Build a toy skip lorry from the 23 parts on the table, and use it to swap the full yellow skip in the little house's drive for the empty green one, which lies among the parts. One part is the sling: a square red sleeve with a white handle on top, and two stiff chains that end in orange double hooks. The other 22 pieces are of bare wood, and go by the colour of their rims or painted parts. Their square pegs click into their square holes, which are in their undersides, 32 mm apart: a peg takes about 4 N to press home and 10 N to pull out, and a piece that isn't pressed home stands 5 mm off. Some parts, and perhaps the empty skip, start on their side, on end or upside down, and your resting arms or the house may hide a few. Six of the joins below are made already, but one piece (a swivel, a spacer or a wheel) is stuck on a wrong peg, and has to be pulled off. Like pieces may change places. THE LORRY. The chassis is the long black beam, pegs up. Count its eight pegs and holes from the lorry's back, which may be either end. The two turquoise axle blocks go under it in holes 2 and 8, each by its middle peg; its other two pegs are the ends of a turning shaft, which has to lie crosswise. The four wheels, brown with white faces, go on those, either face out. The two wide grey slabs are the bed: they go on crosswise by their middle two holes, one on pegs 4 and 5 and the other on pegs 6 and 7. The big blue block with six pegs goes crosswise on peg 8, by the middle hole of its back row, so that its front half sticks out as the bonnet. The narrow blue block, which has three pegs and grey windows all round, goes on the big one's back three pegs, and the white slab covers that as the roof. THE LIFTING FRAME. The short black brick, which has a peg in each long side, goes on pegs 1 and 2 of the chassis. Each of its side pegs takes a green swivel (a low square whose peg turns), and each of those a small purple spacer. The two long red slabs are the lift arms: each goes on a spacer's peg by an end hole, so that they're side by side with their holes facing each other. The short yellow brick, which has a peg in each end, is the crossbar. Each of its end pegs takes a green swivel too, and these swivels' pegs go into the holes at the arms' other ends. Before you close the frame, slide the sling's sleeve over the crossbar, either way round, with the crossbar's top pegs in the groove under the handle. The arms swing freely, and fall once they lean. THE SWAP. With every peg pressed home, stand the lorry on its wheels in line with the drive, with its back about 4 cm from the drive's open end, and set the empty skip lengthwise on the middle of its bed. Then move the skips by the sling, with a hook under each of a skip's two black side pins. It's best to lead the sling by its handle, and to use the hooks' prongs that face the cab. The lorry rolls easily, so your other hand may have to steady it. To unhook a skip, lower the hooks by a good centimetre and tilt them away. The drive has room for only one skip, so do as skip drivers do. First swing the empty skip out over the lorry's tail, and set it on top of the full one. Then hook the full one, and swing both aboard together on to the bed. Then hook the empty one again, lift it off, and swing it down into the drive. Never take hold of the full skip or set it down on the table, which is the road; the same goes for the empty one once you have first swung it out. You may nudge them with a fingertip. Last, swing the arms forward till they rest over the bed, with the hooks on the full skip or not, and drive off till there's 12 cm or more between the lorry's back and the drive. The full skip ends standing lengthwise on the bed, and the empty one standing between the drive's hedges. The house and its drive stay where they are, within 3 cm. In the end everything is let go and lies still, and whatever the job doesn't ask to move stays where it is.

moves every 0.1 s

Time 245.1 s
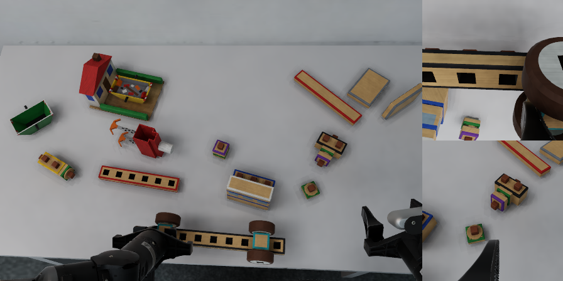C565 R568662291490556582599499513077 L468689286515588544401510512031

R484462487507495508500 L512461482495500476490
R479469490502493510500 L509469483491494478490
R474478494497491511472 L508478487488488481490
R473484498493491511472 L509482490487485483490
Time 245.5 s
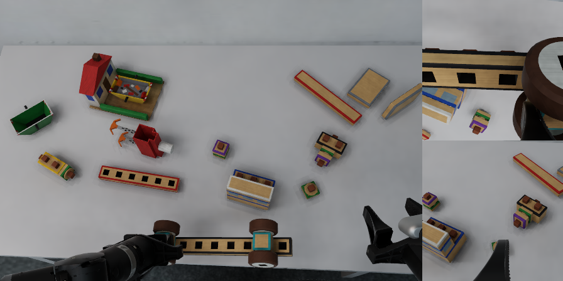C565 R562652289479551583598510519058 L468683281528589537404528503031

R472489501491491511486 L510484493486483484490
R472490502490490510500 L511484494486481485490
R472490503490491510500 L512483495486481485490
R472490504490491510500 L513483496487480484490
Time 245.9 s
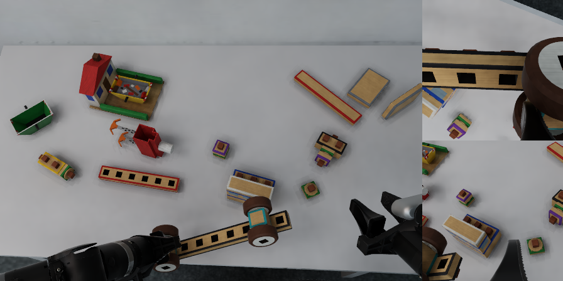C565 R554649290465556575594523526051 L468682278530591528409536478031

R472490504489491511500 L514482497487481484490
R471490504489492511500 L515481497487481484490
R471490504489492511500 L517479499487481484490
R471490505488492511500 L518479499487481483490
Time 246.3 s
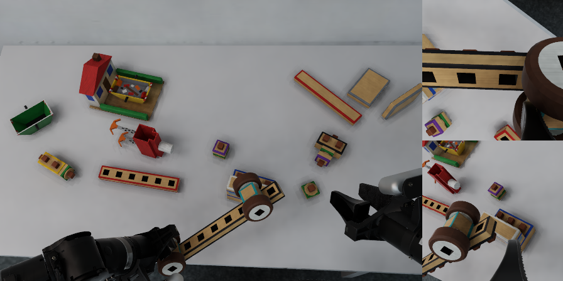C565 R545646293452560565588538530051 L470681277535592520421540453031

R471489506489492511500 L518479500487481484490
R470490505489492511500 L519479501487481484490
R471490505489492511500 L520477503488481483490
R471491506488492511500 L520476504488481483490
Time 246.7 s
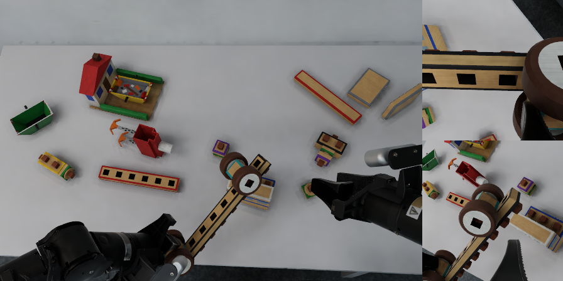C565 R537643297441560554580552529051 L473678276542590514439539431031

R470491506488492511500 L521475506488482483490
R470491506489492510500 L522474508489482483490
R470490506489492510500 L522472510489482482490
R470490506488492511500 L521471511490482482490
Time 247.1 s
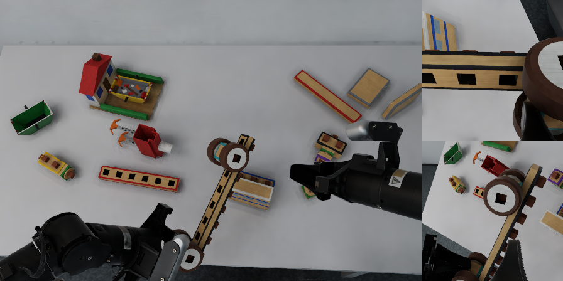C565 R528641301431559542572564527051 L477675277550586509459533415031

R469491507488492511500 L521470513490482482490
R469491507488492511500 L521469514490482481490
R469492507488492511500 L521466516491481480490
R469492507488493511500 L520465517492482480490
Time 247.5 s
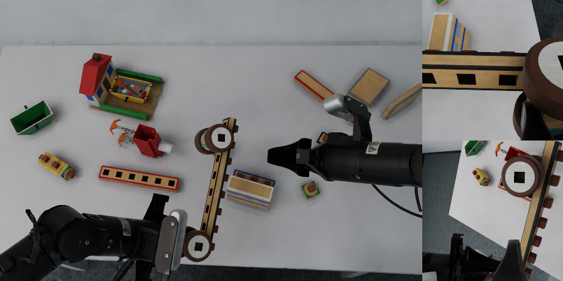C565 R519640307423556530562576520051 L481670279560579508482523404031

R469492508489493512500 L519463519493482480490
R469491508489493512500 L518462521493482480490
R470492509488493512500 L517461522493482480490
R470493508488493511500 L515460523493482479490
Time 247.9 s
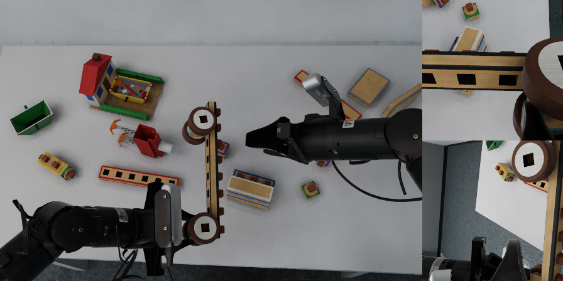C565 R510640313415549520552585511051 L485664283570570511505511401031

R470494508489493511500 L513459525494483479490
R470494509489493512500 L511458526495483479490
R470495510488494512500 L509457527495483479490
R470496510489494512500 L507456528495483479490
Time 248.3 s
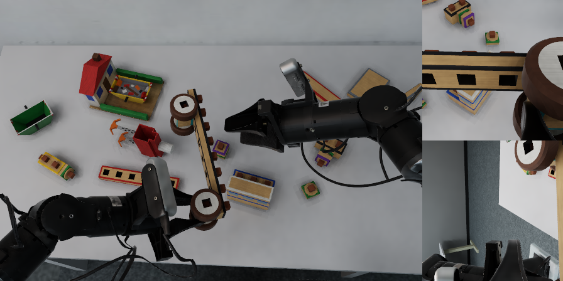C565 R502640319409541511541591500051 L488656290579558518525496403031

R472496508489495511500 L505456527496484479490
R475496506491495510500 L503459524498486481490
R479495504493495509500 L502463521499488484490
R483495502494495508500 L501466518500490486490
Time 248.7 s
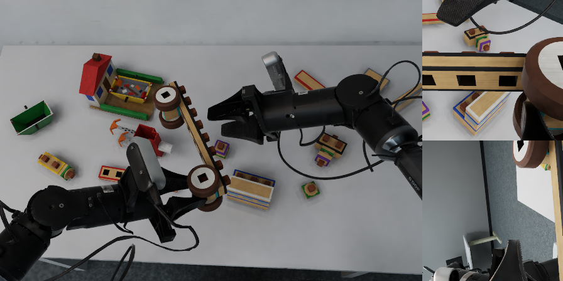C565 R495642324406534505533594491051 L488649296584547527539483409031

R486495500496496507500 L500468515502492488490
R488494498497496506500 L500471513503494490490
R489494497498496506500 L500472511503495491490
R490493497498496505500 L500473510503496492490
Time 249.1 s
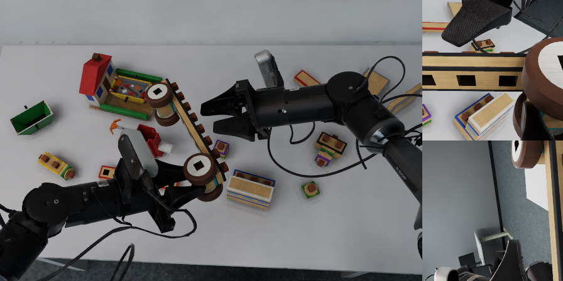C565 R492643326405530503529595486051 L488646299585542531544477413031

R491494497498496505500 L500473510503496492490
R491494497498496505500 L500473509504496492490
R493493496498496504500 L501475507504497493490
R494492494500497504500 L502478505505498495490
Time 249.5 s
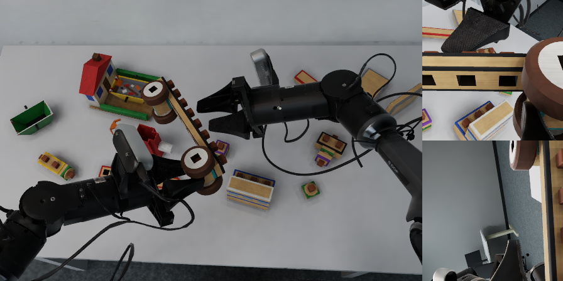C565 R490644327404528502527595484051 L488644301586539534546473415031

R496492493500497503500 L502479504505499496490
R497492492500497503500 L502480504505499496490
R497493493501497503500 L502480503505500497490
R497493493501497503500 L502480503505500497490
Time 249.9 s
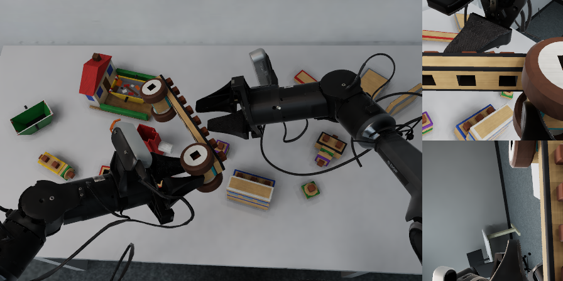C565 R489643327404526501526595484051 L488643302586538535546473415031

R498494494501497502500 L501484502505500497490
R499496495 L501490500503500498490
R500497497 L500494499
R500498499 L500496499
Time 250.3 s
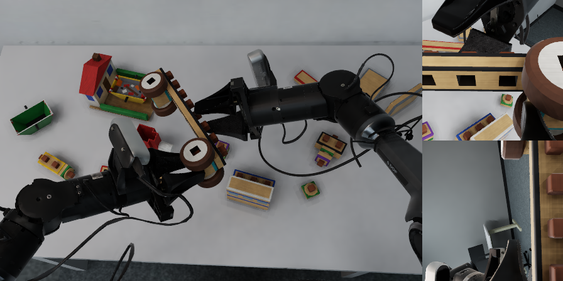C565 R489642326403525499525596484051 L488640303586535536546474415031

R500498500 L499498499
R500498500
hold
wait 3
R492502498
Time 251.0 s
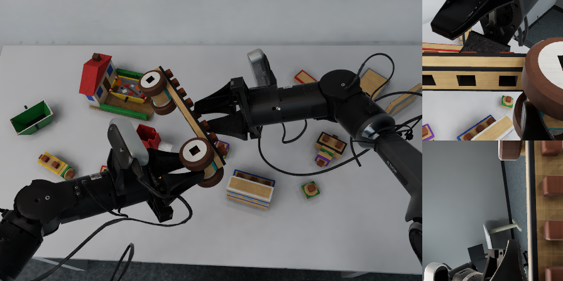C565 R489642325403525499525596485051 L488639302587534536546475415031

R487504496499500500500
R485505497
R486507502
R488508505499503499500
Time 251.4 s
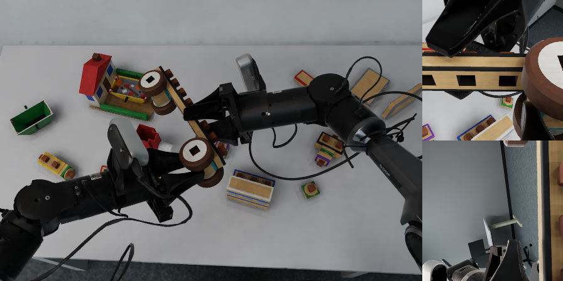C565 R484642323403524497524596485051 L488639302587534536546475415031

R489509507499503499500
R493507507499503499500
R494507507
R493507506
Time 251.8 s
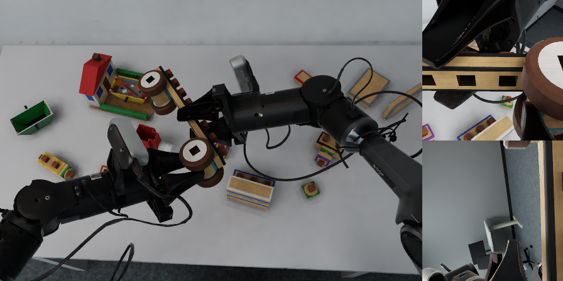C565 R482642323403524497524596485051 L488639302587534536546475415031

R491508506
R491508506
R495507506499502499460
R497506507499502499460
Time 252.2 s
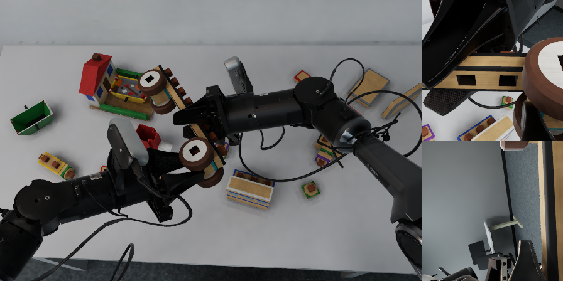C565 R479643323403524497524596485033 L488639303586534537546476415031

R499506507500502499465
R499504506500502499471
R499504506500502499471
R499504506500502499471
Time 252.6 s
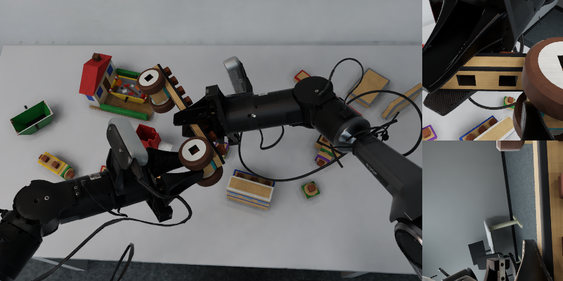C565 R479643323403524497524596485030 L488639303586534537546476415031

R500504505
R500504504
R500504503
R500503503
R500503503
R501502503
R501502503
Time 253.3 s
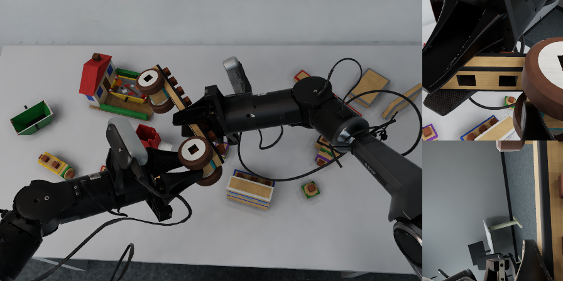C565 R479644323403525497525596485030 L488639303586534538547476415031

R500502502
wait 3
R500498499 L500501500
R500495498500500501490 L499503501500500501490
R500495498 L499503500
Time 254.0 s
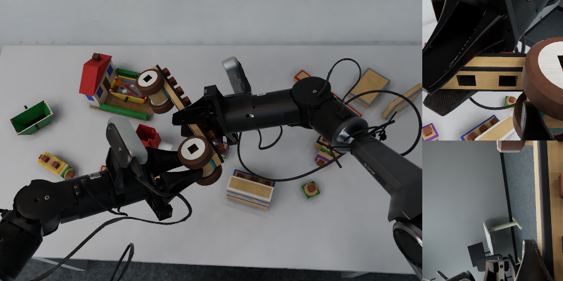C565 R479644324403525498525596485030 L487639303586535538547476415031

R500495497 L500503500
R500495497 L500503500500500501527
R501495498 L500502500500500501527
R501495498 L500502500500500501521
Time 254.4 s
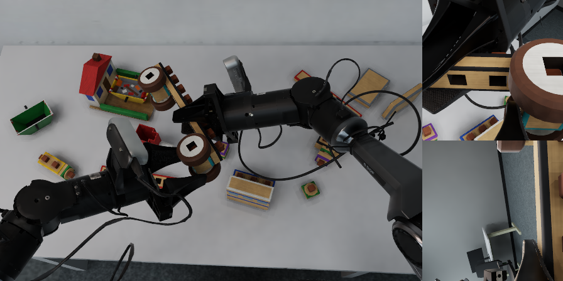C565 R479645325403526501526595484030 L488639303586535538547476415055

R501492493500497502490 L499502501
R501492492500497502490 L499502501
R501492492500497502490 L499502501
R500493493500497502490 L499502501
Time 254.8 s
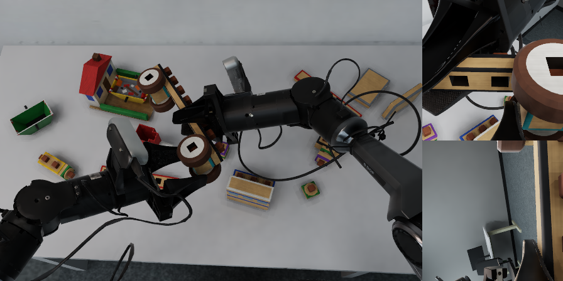C565 R479645324403526499525595484030 L488639303586535537547476415056

R500494495 L492498498
R501495498 L485495496
R501498500502500500490 L477493489
R501501502504500499490 L474493484499500501500
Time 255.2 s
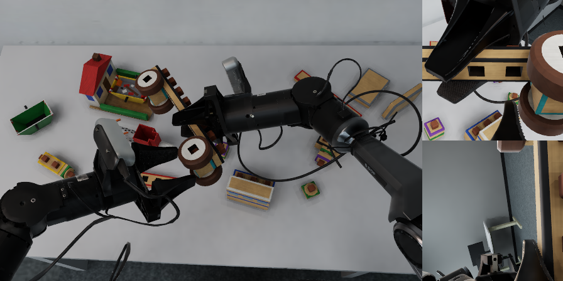C565 R479644323403525498525596485030 L482638302585535539548477416056

R502507507511498496490 L477503482496498504500
R503514511518496493490 L480514483494496507500
R505518514522495490490 L482521486493493509500
R506522517523495489490 L482524489493492509500
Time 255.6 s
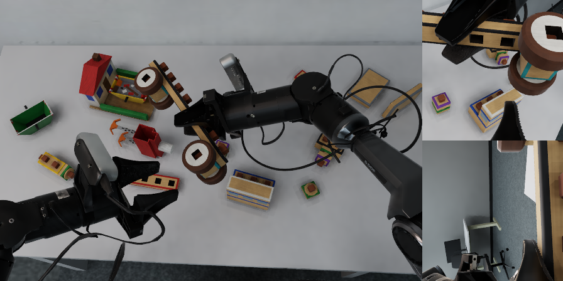C565 R480646325405531497531595503030 L475641297581543540553477418056

R507523519523495489490 L481525491494491509500
R507523521524495489490 L480524494495490508500
R508523522524495489490 L479522495496489508500
R508523523524495489490 L478521496496488508500
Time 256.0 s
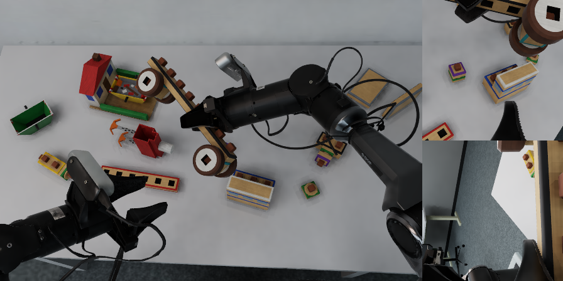C565 R482652328410543498540587529030 L469647294572552546563480425056

R510524525523495488490 L476521498496487507500
R510525527523495488490 L476521499497487507500
R511527528523494488490 L476521499497487507500
R512528529523494487490 L474521500498486507500
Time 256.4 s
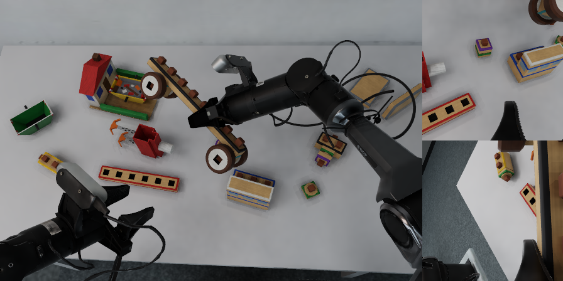C565 R485659333416554500546572551030 L462653293560559553574483435056

R514530530522494487490 L473520501498485507500
R514531531522493486490 L473520502498485506500
R516533533522493486490 L472520503499485506500
R516535533522492485490 L472520503499485506500
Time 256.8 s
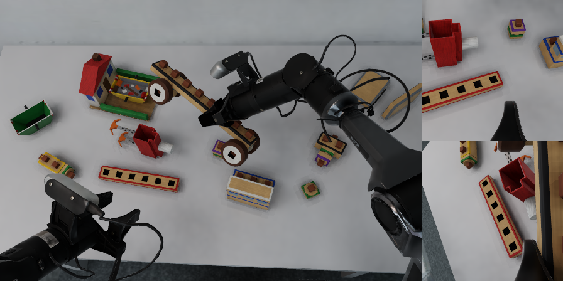C565 R490668339424565504548552570030 L453659293547564560584488447056

R518536533521492485490 L471519504500485506500
R518537534520492485490 L471518504500484506500
R520538534520491485490 L471517504501485506500
R520538534519490484490 L471516505502485505500
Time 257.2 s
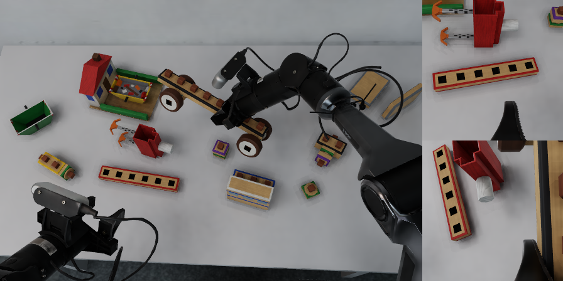C565 R496680346435575507545531584030 L444665294533567566592494461056

R521537533519489484490 L472514505503485505500
R521534532518489485490 L473512504503486505500
R516524525514493489490 L481508503503490503500
R514520523512494491490 L483506503503491503500
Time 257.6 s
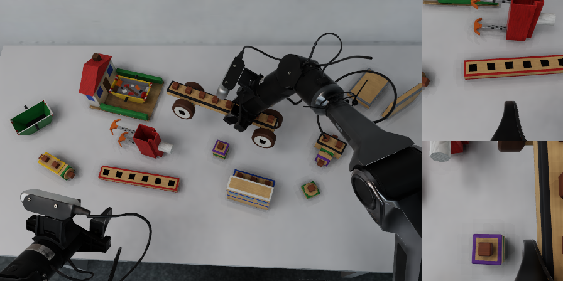C565 R502690352445583510536513592030 L437669294521567571596499472056

R513518522512494492490 L485505503503492503500
R513518523511494492490 L485505503503492503500
R512517521510496492490 L487504503503493502500
R509515518508498495490 L491503503502495501500
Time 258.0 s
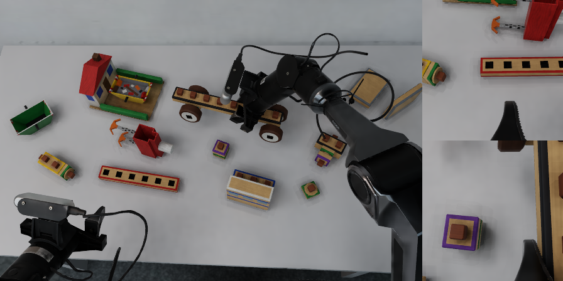C565 R505695355451586512529503596030 L433670295515566574598502479056

R505514515507500497490 L495502502502497501500
R503513513505500498490 L496501502
R503513511504501498490 L497501502
R504515509503501498490 L497501502
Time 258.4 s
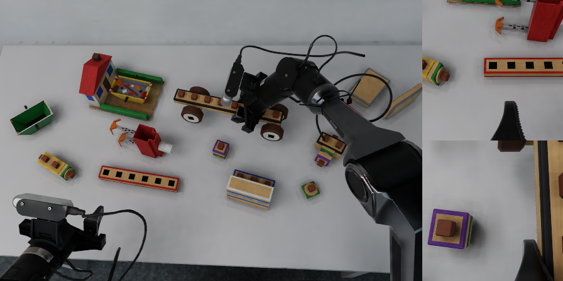C565 R505697357452586513527501596030 L432670295513566574598502480056

R504514510504501498490 L497501502
R503513509503501499490 L498501501
R503510508503502499490
R503508508503502499490
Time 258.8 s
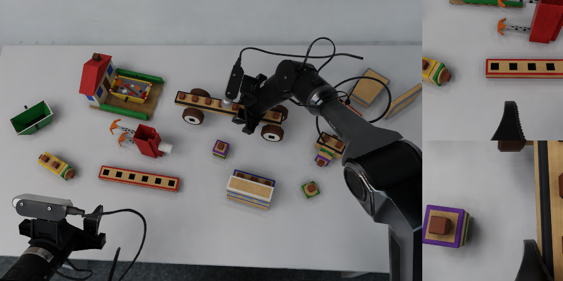C565 R506699357452587514527500596030 L432670295513565575598503481056

R503506508503502499490
R502505508503502499490
R502505508502502499490
R502505506
